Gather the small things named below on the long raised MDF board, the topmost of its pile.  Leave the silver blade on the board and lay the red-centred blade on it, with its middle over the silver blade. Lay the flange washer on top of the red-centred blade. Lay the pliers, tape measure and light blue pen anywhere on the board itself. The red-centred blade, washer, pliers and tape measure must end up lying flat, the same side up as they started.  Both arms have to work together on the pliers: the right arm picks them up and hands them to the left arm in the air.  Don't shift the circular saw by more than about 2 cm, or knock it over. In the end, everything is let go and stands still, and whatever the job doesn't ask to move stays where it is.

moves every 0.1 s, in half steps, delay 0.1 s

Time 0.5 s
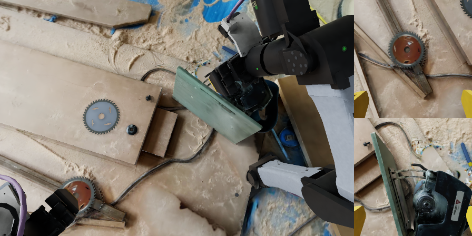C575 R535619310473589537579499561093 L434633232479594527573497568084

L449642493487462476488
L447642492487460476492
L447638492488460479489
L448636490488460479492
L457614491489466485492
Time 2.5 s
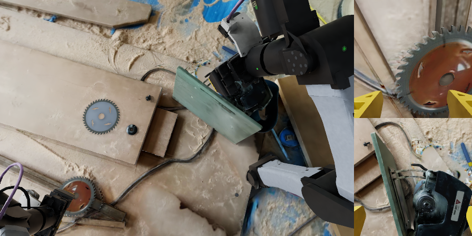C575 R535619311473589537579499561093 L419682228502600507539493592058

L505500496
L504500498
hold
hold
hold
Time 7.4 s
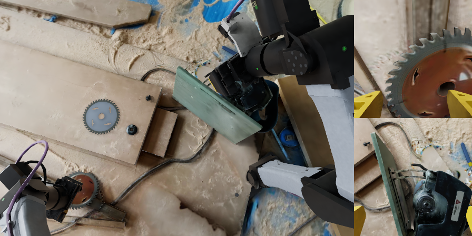C575 R535619311473589537579499561093 L421685236495600492539510592058

L509506484488498496500
L511508481489500495500
L512508484492500494500
L513508485492500494500
L512506487492500494500
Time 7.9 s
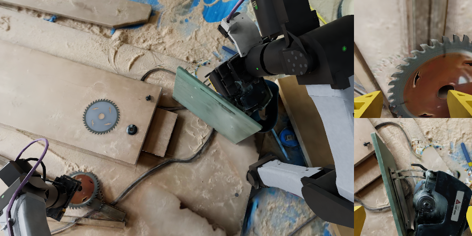C575 R535619311473589537579499561093 L420685236493599490539512591058

L511506488493500495500
L507504493
L505502496
hold
hold
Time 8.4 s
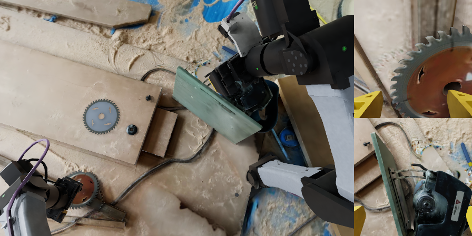C575 R535619311473589537579499561093 L422685235495599487539514591058

hold
L502504501
L502506501501500498500
L503508502
L503510502504500498500
L503512502
L503514502
L502514504
L499514504
L498514506
L498512506
L497512508
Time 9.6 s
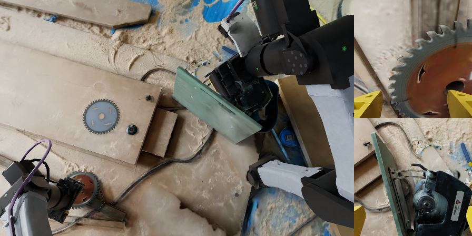C575 R535619311473589537579499561093 L423686234496599486539515591058

L497510508506500502500
L497510508
L497510508
L499508504
L499508504
L499508504
L499508504
L500508503
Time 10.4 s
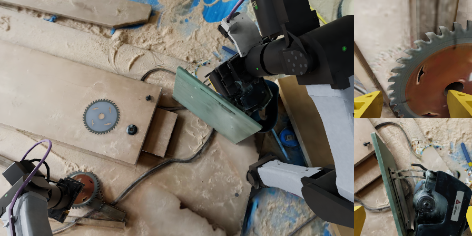C575 R535619311473589537579499561093 L423687234496599486539514591058

L500508503
L499508502
L499508502
L499508502
L500508503
L500508503
L499506504
L498504506506500499500
L498504506
L497504508506500499500
L498508506
L497510505
L498508503
L498508503
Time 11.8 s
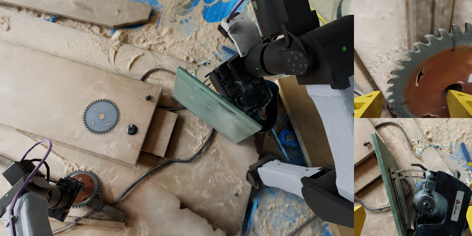C575 R535619311473589537579499561093 L422687235495599488539513591058

hold
hold
hold
L500500503497500498500
L500502503492500501500
L502502504488500504500
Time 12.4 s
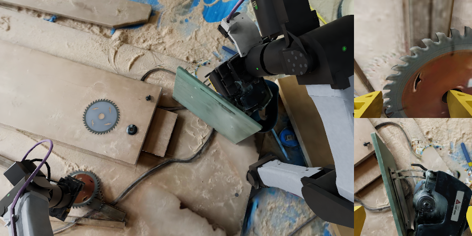C575 R535619311473589537579499561093 L422689236496599489539512591058

L499498502482500504500
L498500499479500505500
L499500494479498505500
L500500490479498505500
L501502488482496504500
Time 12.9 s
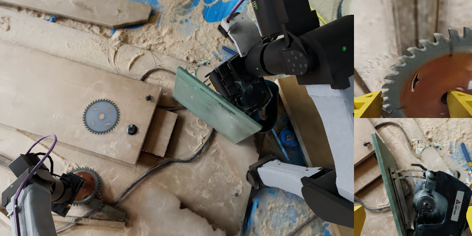C575 R535619311473589537579499561093 L422689237495599484540517590058

L501502488485498504500
L500502490489498502500
L501502488490498500500
L501502488492498501500
L501502488493498500500
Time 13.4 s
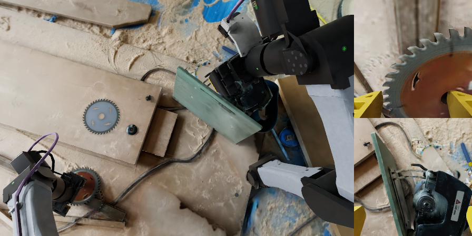C575 R535619311473589537579499561093 L422688237494598481539520590058

L500502490496498499500
L500500490496498499493
L500498490496498499493
L500498490496498499493
L500498490
